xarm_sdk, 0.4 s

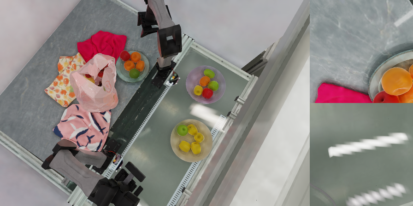R 193 -353 202, 25 -6 -97, 96 -11 26, 74. L -221 388 169, -12 -18 -98, 74 -67 4, 74. Camera 170 -58 1053, -10 16 -98, 84 55 0
right.set_servo_cartesian([193.1, -352.8, 201.6, 165.0, 1.6, 83.3])
right.set_gripper_position(850)
left.set_servo_cartesian([-220.8, 387.9, 169.4, 177.9, 12.4, 47.2])
left.set_gripper_position(850)

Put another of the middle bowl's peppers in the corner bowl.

right.set_servo_cartesian([193.4, -352.9, 201.8, 164.9, 1.6, 83.3])
left.set_servo_cartesian([-168.9, 421.0, 168.9, 178.3, 5.0, 23.8])
left.set_gripper_position(848)
